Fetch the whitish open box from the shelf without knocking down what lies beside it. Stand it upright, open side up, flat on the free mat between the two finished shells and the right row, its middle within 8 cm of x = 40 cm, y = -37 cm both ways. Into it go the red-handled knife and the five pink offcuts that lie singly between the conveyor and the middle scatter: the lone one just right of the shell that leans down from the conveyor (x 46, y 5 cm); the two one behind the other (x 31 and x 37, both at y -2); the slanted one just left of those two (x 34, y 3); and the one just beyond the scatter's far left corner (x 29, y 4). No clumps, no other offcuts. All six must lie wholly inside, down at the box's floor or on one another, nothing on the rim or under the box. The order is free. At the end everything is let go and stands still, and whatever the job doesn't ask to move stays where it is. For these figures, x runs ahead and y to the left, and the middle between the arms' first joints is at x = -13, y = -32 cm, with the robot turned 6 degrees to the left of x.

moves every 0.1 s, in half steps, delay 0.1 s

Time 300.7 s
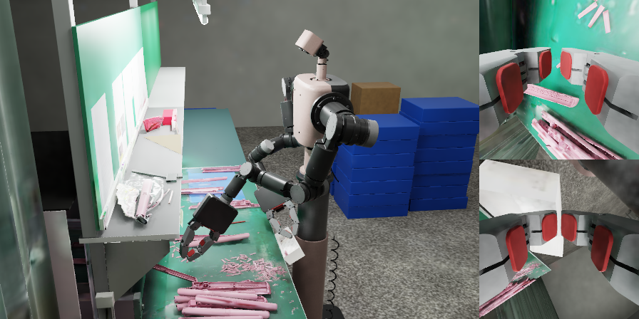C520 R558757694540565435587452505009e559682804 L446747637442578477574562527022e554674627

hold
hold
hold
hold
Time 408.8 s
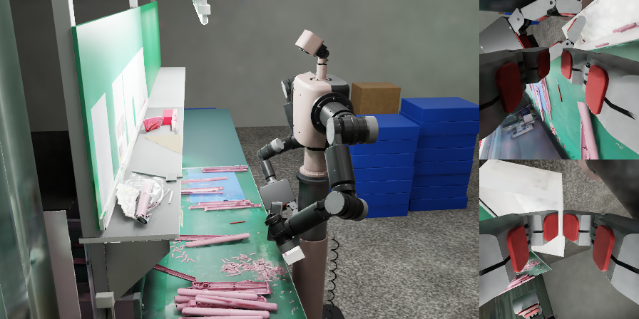C520 R557759694530569434593464505009e570684805 L538734682512549586484587453022e574657568

hold
hold
hold
hold
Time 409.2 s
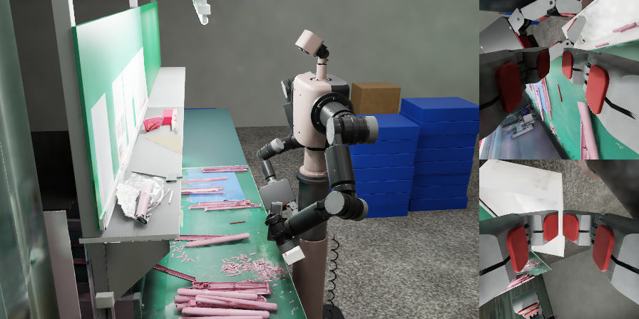C520 R557759694530569434593464505009e570684805 L538734682512549586484587453024e574657568

hold
hold
hold
hold
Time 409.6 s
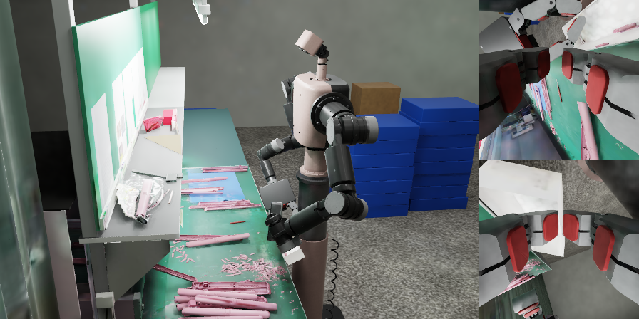C520 R557759694530569434593464505009e570684805 L538734682512549586484587453024e574657568

hold
hold
hold
hold
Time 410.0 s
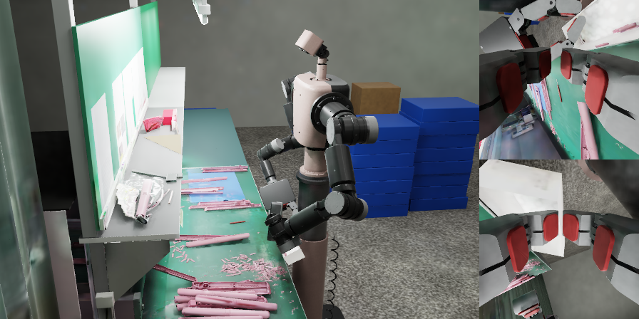C520 R557759694530569434593464505009e570684805 L538734682512549586484587453023e574657568

hold
hold
hold
hold
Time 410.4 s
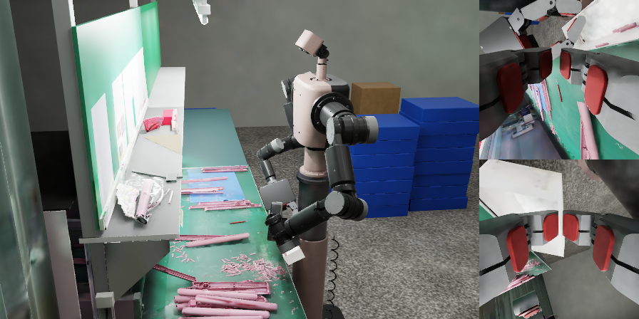C520 R557759694530569434593464505009e570684805 L538734682512549586484587453020e574657568

hold
hold
hold
hold
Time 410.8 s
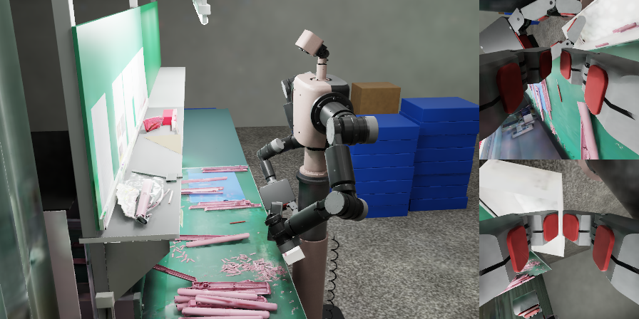C520 R557759694530569434593464505009e570684805 L538734682512549586484587453021e574657568

hold
hold
hold
hold
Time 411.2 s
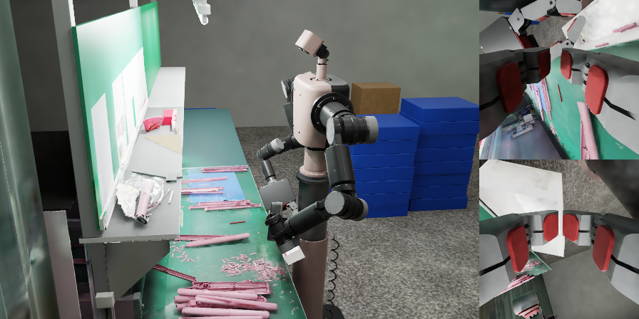C520 R557759694530569434593464505009e570684805 L538734682512549586484587453021e574657568

hold
hold
hold
hold
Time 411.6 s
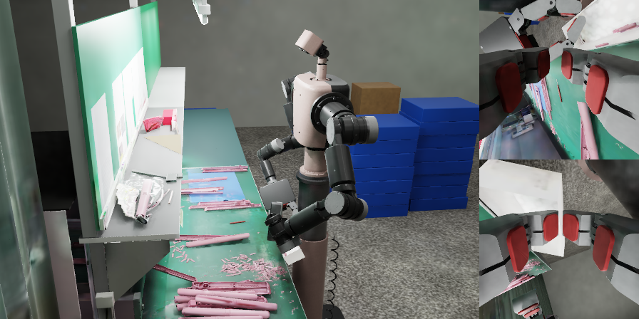C520 R557759694530569434593464505009e570684805 L538734682512549586484587453023e574657568

hold
hold
hold
hold
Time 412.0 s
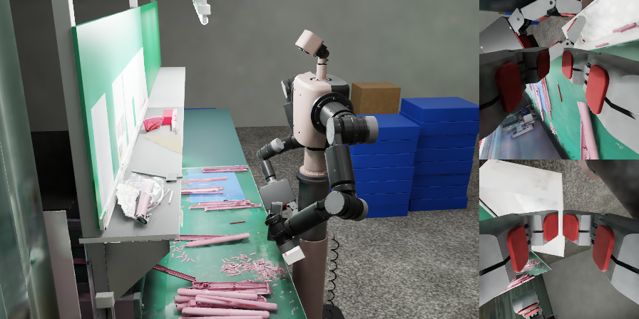C520 R557759694530569434593464505009e570684805 L538734682512549586484587453023e574657568

hold
hold
hold
hold
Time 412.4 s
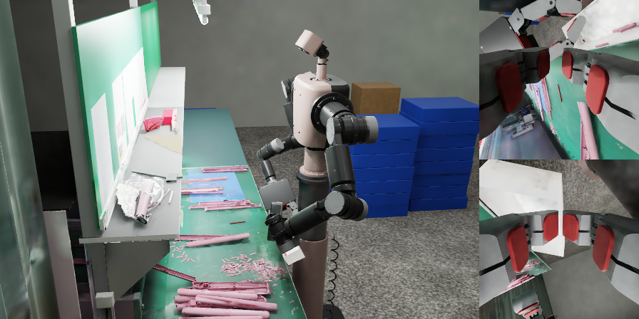C520 R557759694530569434593464505009e570684805 L538734682512549586484587453024e574657568

hold
hold
hold
hold
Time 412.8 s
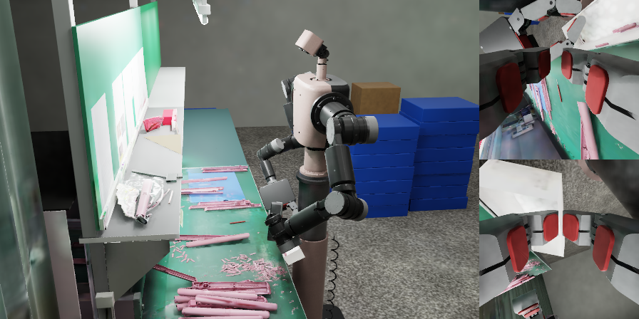C520 R557759694530569434593464505009e570684805 L538734682512549586484587453023e574657568

hold
hold
hold
hold
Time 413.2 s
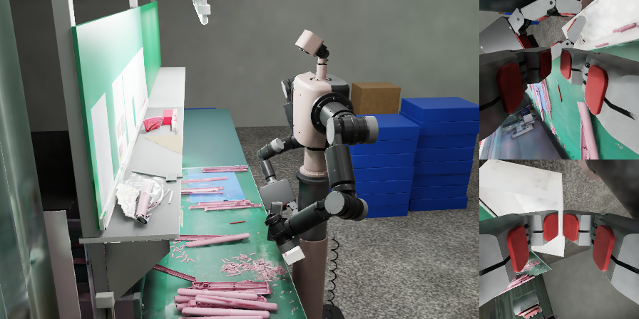C520 R557759694530569434593464505009e570684805 L538734682512549586484587453022e574657568

hold
hold
hold
hold
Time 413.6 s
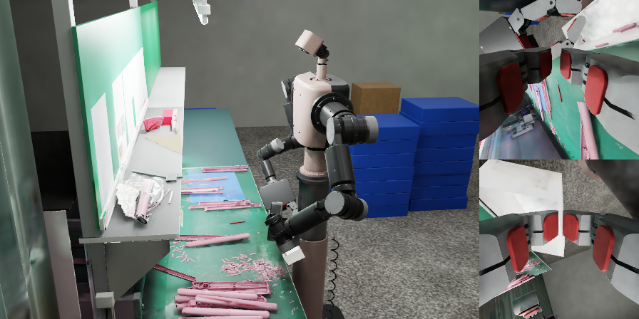C520 R557759694530569434593464505009e570684805 L538734682512549586484587453021e574657568

hold
hold
hold
hold
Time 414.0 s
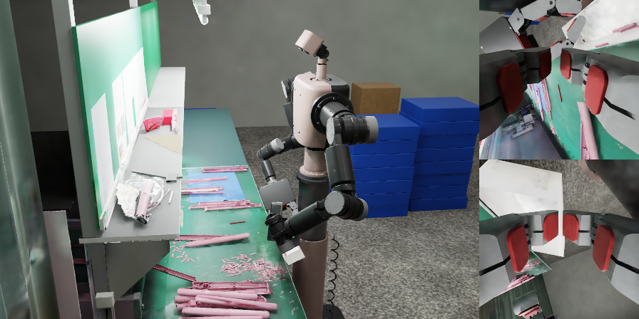C520 R557759694530569434593464505009e570684805 L538734682512549586484587453021e574657568

hold
hold
hold
hold
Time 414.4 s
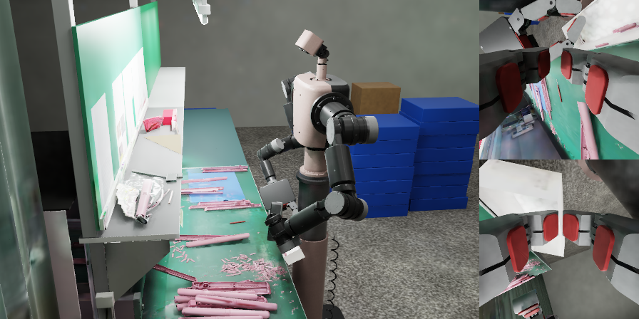C520 R557759694530569434593464505009e570684805 L538734682512549586484587453023e574657568

hold
hold
hold
hold
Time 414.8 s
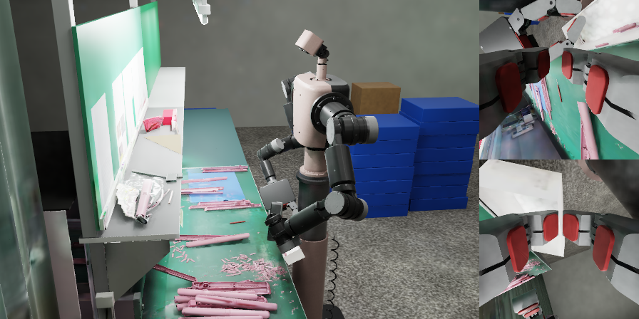C520 R557759694530569434593464505009e570684805 L538734682512549586484587453023e574657568

hold
hold
hold
hold
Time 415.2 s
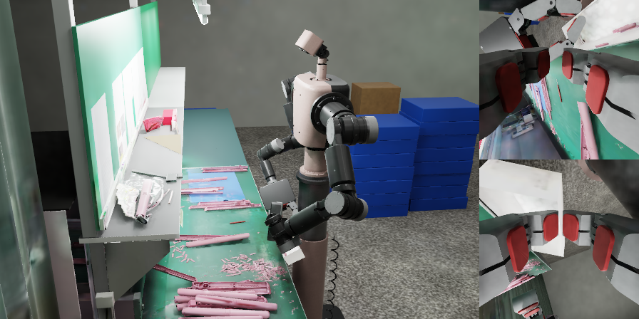C520 R557759694530569434593464505009e570684805 L538734682512549586484587453024e574657568

hold
hold
hold
hold
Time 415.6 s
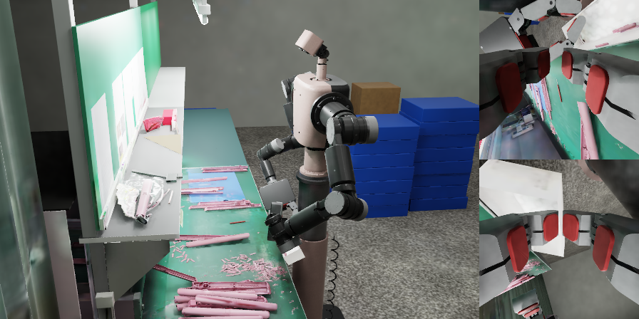C520 R557759694530569434593464505009e570684805 L538734682512549586484587453024e574657568

hold
hold
hold
hold
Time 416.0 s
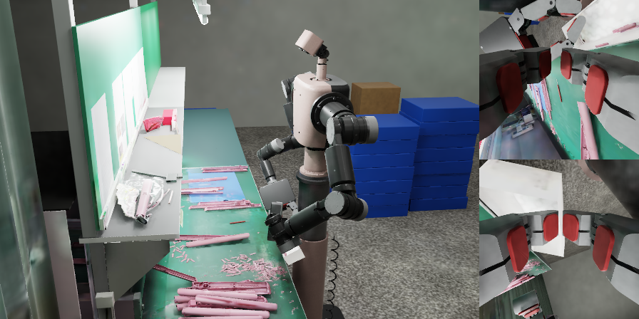C520 R557759694530569434593464505009e570684805 L538734682512549586484587453023e574657568

hold
hold
hold
hold
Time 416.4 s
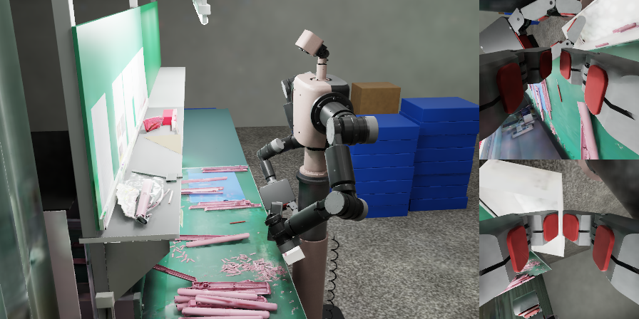C520 R557759694530569434593464505009e570684805 L538734682512549586484587453022e574657568

hold
hold
hold
hold
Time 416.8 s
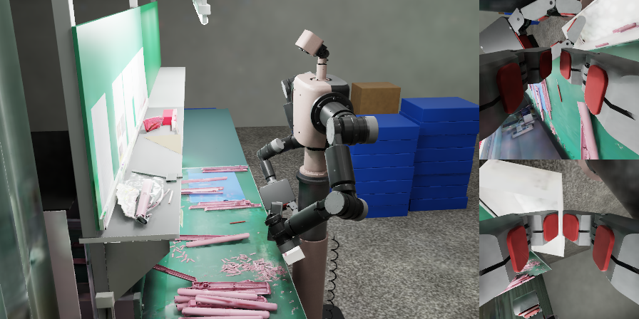C520 R557759694530569434593464505009e570684805 L538734682512549586484587453020e574657568

hold
hold
hold
hold
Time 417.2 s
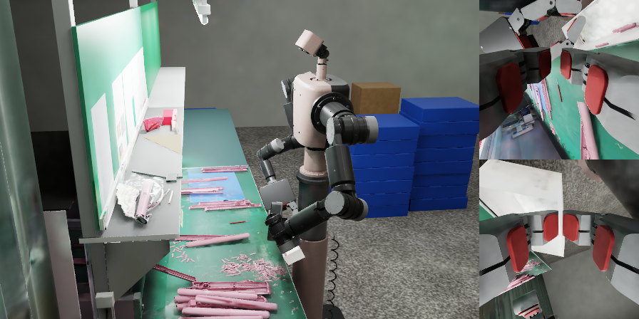C520 R557759694530569434593464505009e570684805 L538734682512549586484587453021e574657568

hold
hold
hold
hold
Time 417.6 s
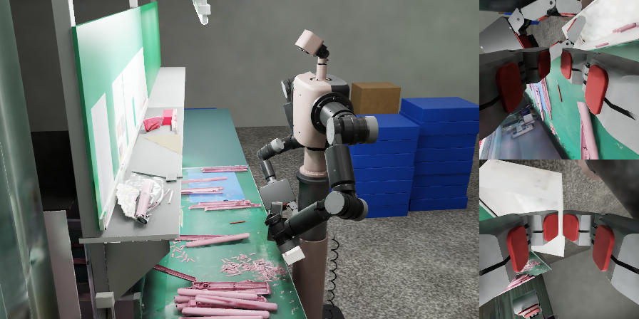C520 R557759694530569434593464505009e570684805 L538734682512549586484587453021e574657568

hold
hold
hold
hold
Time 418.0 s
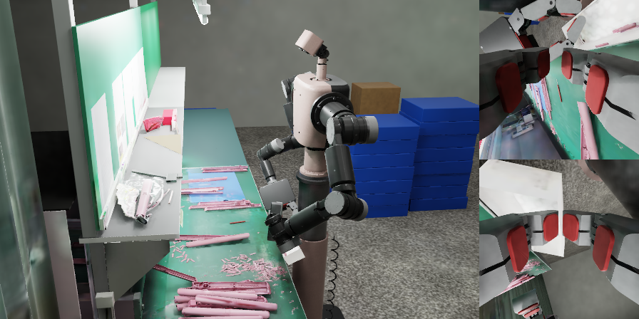C520 R557759694530569434593464505009e570684805 L538734682512549586484587453023e574657568

hold
hold
hold
hold
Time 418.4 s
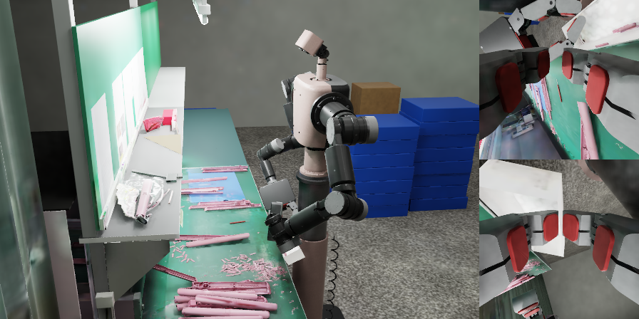C520 R557759694530569434593464505009e570684805 L538734682512549586484587453023e574657568

hold
hold
hold
hold
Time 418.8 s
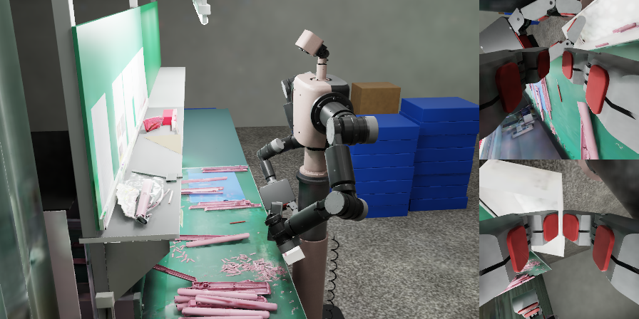C520 R557759694530569434593464505009e570684805 L538734682512549586484587453024e574657568

hold
hold
hold
hold
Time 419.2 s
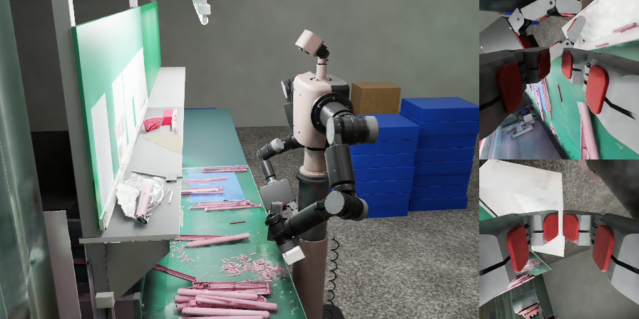C520 R557759694530569434593464505009e570684805 L538734682512549586484587453023e574657568

hold
hold
hold
hold
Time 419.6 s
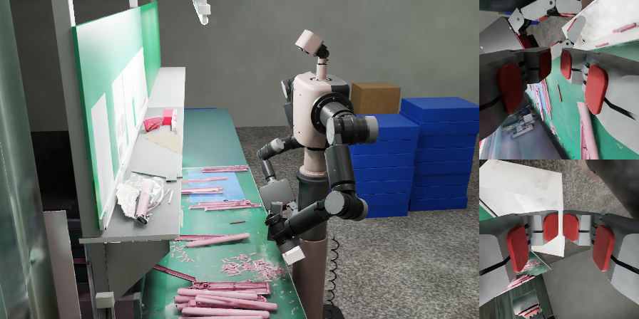C520 R557759694530569434593464505009e570684805 L538734682512549586484587453023e574657568

hold
hold
hold
hold
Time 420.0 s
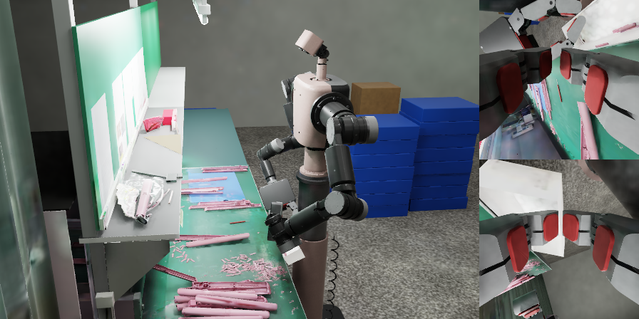C520 R557759694530569434593464505009e570684805 L538734682512549586484587453020e574657568

hold
hold
hold
hold
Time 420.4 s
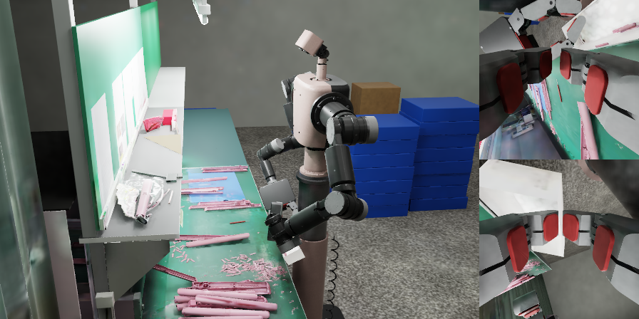C520 R557759694530569434593464505009e570684805 L538734682512549586484587453022e574657568

hold
hold
hold
hold
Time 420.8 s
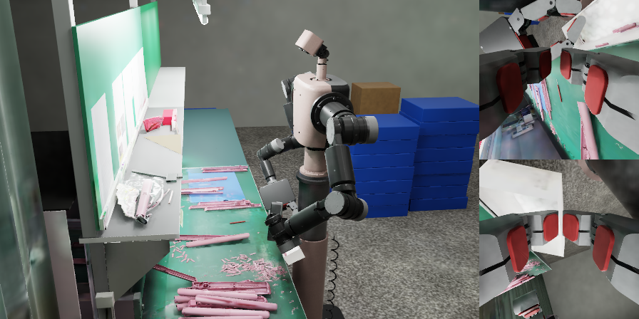C520 R557759694530569434593464505009e570684805 L538734682512549586484587453021e574657568

hold
hold
hold
hold
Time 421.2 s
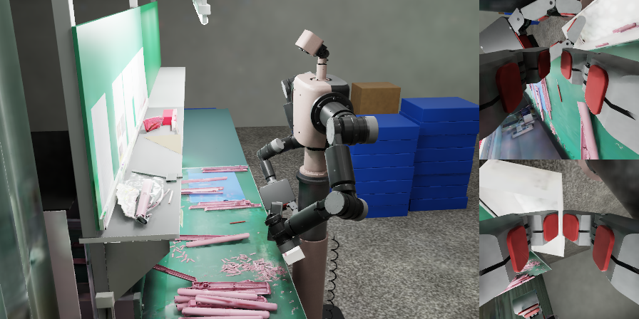C520 R557759694530569434593464505009e570684805 L538734682512549586484587453021e574657568

hold
hold
hold
hold
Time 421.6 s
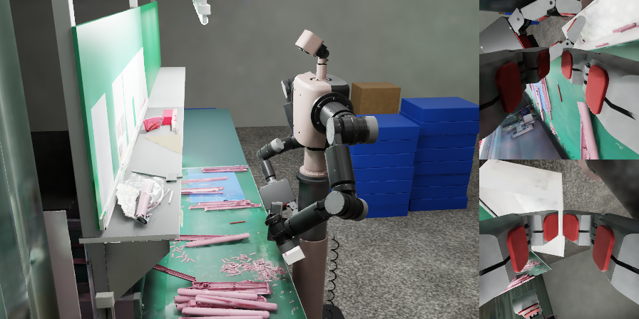C520 R557759694530569434593464505009e570684805 L538734682512549586484587453022e574657568

hold
hold
hold
hold
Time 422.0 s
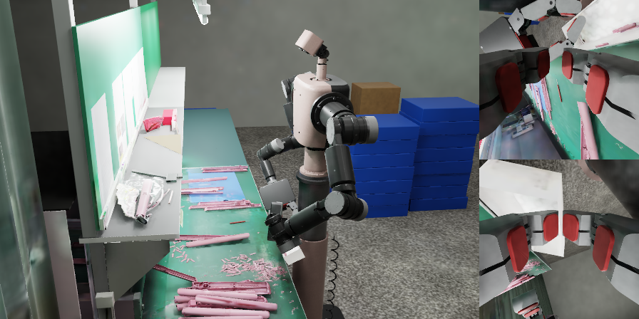C520 R557759694530569434593464505009e570684805 L538734682512549586484587453023e574657568

hold
hold
hold
hold
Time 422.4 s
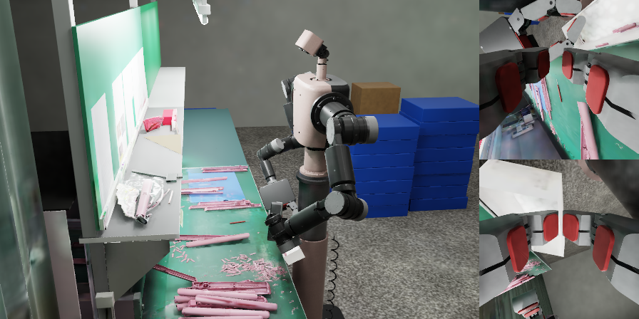C520 R557759694530569434593464505009e570684805 L538734682512549586484587453024e574657568

hold
hold
hold
hold
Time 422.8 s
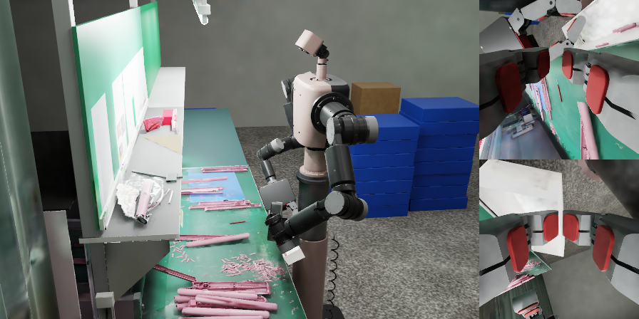C520 R557759694530569434593464505009e570684805 L538734682512549586484587453024e574657568

hold
hold
hold
hold
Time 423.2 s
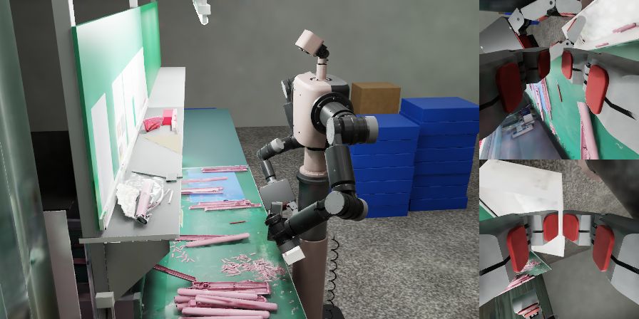C520 R557759694530569434593464505009e570684805 L538734682512549586484587453023e574657568

hold
hold
hold
hold
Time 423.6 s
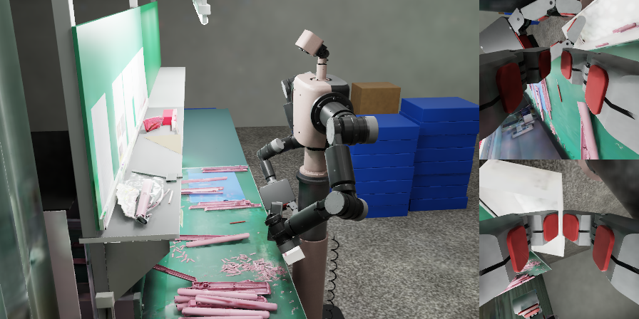C520 R557759694530569434593464505009e570684805 L538734682512549586484587453022e574657568

hold
hold
hold
hold
